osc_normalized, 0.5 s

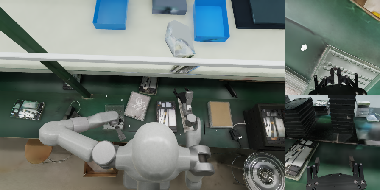R 459 -217 198, 95 15 -29, 16 -99 1, 71. L 212 259 26, -1 0 -100, -51 86 0, 7. Camera 61 46 1282, 30 2 -95, 4 -100 -1

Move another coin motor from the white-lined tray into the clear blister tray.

[0.000, 0.000, 0.000, 0.000, 0.000, 0.000, -1.00, -0.007, 0.024, -0.070, -0.003, 0.004, 0.094, 0.43]
